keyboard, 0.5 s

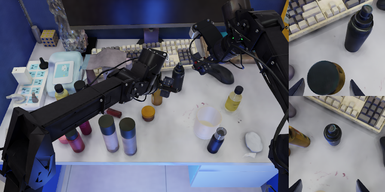R 171 504 504, -31 85 42, 82 1 58, 62. L 32 586 500, 27 70 67, 93 0 -38, 54. Camera 710, -1 80 60, 100 1 0

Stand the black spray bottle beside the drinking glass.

L> a3 r12 s6
